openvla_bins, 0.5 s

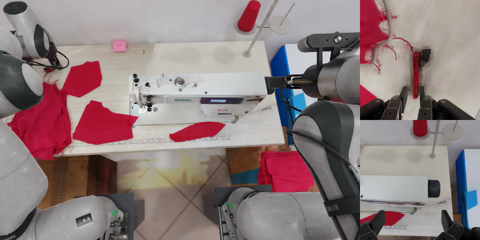R 300 -108 601, -7 -18 98, 100 -6 6, 89. L -572 -257 1014, -15 29 95, -47 -86 19, 24. Camera 926, 4 -31 -95

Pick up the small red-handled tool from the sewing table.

128 128 128 128 128 128 254 128 128 129 129 128 128 70
